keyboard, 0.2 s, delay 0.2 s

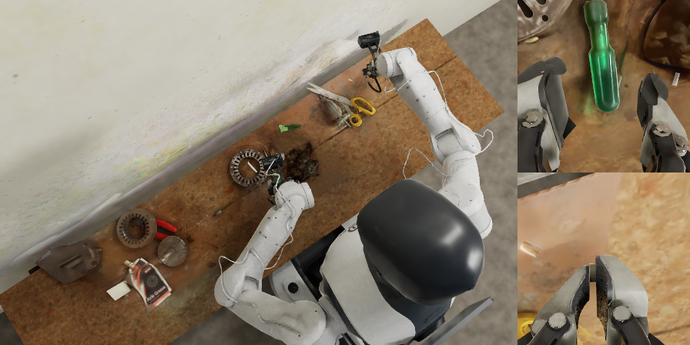R 411 1402 611, -9 95 31, 96 0 27, 4. L 78 1402 189, -11 94 32, 95 0 33, 48. Camera 1456, 0 99 16, 100 0 0

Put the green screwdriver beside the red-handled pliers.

R> x3 L> f13
